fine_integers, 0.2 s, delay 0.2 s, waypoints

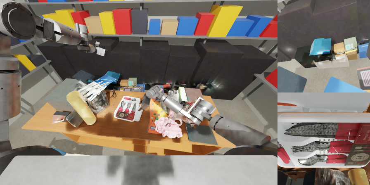R 616 -1 149, 11 42 -90, -97 24 0, 96. L 878 341 602, 91 7 -40, -7 -94 -34, 96. Base. Camera 58 2 928, 69 2 -72, 0 -100 -2
61607,-57,14934,-16968,21762,3897,9600,87801,34095,60162,-24141,3642,-15528,9579,0,0,0

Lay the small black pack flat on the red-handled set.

61559,-29,14933,-16957,21778,3904,9499,87803,34027,60153,-24140,3663,-15525,9600,-1772,648,24
